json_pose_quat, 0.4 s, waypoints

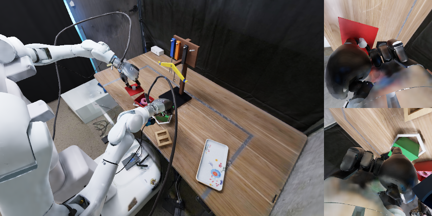R 468 -136 143, 40 -10 -91, -91 -8 -40, 36, tips -25 -138 245, -23 -186 245, -5 -142 145, 21 -138 143, 37 -147 131. L 439 175 135, 4 8 -100, 83 -56 -1, 22, tips -42 150 229, -42 184 228, -20 154 132, 0 155 130, 15 166 116. Camera 142 -497 750, 40 50 -76, 77 -64 -1
{"right": {"position": [0.468, -0.136, 0.143], "rotation": [0.104, -0.711, 0.670, -0.186], "gripper": 0.036, "thumb": [-0.025, -0.138, 0.245], "index": [-0.023, -0.186, 0.245], "middle": [-0.005, -0.142, 0.145], "ring": [0.021, -0.138, 0.143], "little": [0.037, -0.147, 0.131]}, "left": {"position": [0.439, 0.175, 0.135], "rotation": [0.026, -0.883, -0.467, -0.035], "gripper": 0.022, "thumb": [-0.042, 0.150, 0.229], "index": [-0.042, 0.184, 0.228], "middle": [-0.020, 0.154, 0.132], "ring": [0.000, 0.155, 0.130], "little": [0.015, 0.166, 0.116]}}

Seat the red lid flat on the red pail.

{"right": {"position": [0.429, -0.149, 0.120], "rotation": [0.172, -0.734, 0.603, -0.261], "gripper": 0.028, "thumb": [-0.023, -0.141, 0.244], "index": [-0.022, -0.183, 0.245]}, "left": {"position": [0.453, 0.106, 0.143], "rotation": [0.024, -0.821, -0.570, -0.036], "gripper": 0.000, "middle": [-0.020, 0.155, 0.132], "ring": [0.000, 0.156, 0.130]}}
